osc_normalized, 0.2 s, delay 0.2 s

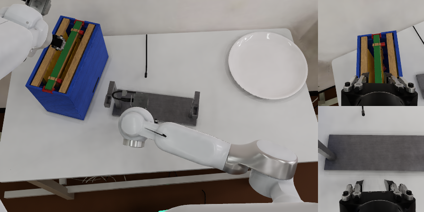R 495 64 43, 35 -5 -94, -13 -99 0, 50. L 674 332 293, 45 3 -89, -31 -93 -19, 36. Camera 108 26 1081, 40 -1 -91, -2 -100 0

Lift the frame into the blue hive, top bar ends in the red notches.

[0.001, 0.020, -0.003, 0.001, 0.003, -0.002, -0.12, 0.001, 0.000, 0.007, 0.000, 0.000, 0.000, 0.20]
